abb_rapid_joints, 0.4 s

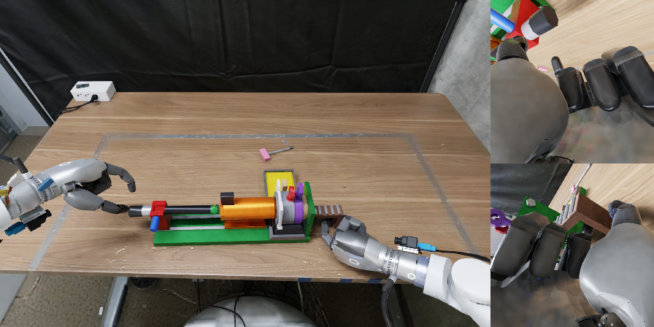R joints -81 -63 -20 -105 -146 -18 -26, 431 -209 30, 99 4 -15, 3 -100 -5, 28, tips -57 -146 227, -54 -181 226, -27 -140 130, -8 -146 121, 9 -152 116. L joints 84 37 -24 -114 23 -24 -32, 414 285 132, 1 -42 -91, 100 4 0, 39, tips -62 147 219, -62 197 219, -28 152 127, -8 158 118, 9 162 111. Camera 64 4 642, 67 3 -74, 2 -100 -2
T_ROB_R: MoveAbsJ [-81.3,-62.8,-19.9,-104.6,-146.4,-18.4,-25.6], vmax, fine, tool0;
T_ROB_R: g_MoveTo 27.9;
T_ROB_R: Set_thumb [-56.8,-146.1,227.4];
T_ROB_R: Set_index [-53.6,-181.5,226.0];
T_ROB_R: Set_middle [-27.4,-139.9,130.5];
T_ROB_R: Set_ring [-7.8,-146.3,121.5];
T_ROB_R: Set_little [8.7,-151.8,116.1];
T_ROB_L: MoveAbsJ [84.1,37.4,-23.6,-114.2,23.2,-24.4,-32.3], vmax, fine, tool0;
T_ROB_L: g_MoveTo 39.2;
T_ROB_L: Set_thumb [-62.3,147.1,219.0];
T_ROB_L: Set_index [-62.4,196.6,218.9];
T_ROB_L: Set_middle [-27.8,151.9,126.8];
T_ROB_L: Set_ring [-8.5,157.5,117.9];
T_ROB_L: Set_little [9.2,162.2,111.3];

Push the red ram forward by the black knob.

T_ROB_R: MoveAbsJ [-83.2,-63.8,-19.0,-106.0,-146.3,-19.0,-24.7], vmax, fine, tool0;
T_ROB_R: g_MoveTo 30.3;
T_ROB_R: Set_thumb [-56.4,-146.8,227.2];
T_ROB_R: Set_index [-53.3,-180.6,225.8];
T_ROB_L: g_MoveTo 41.0;
T_ROB_L: Set_index [-62.3,196.2,218.9];
T_ROB_L: Set_middle [-27.9,151.9,126.7];
T_ROB_L: Set_ring [-8.5,157.6,117.8];
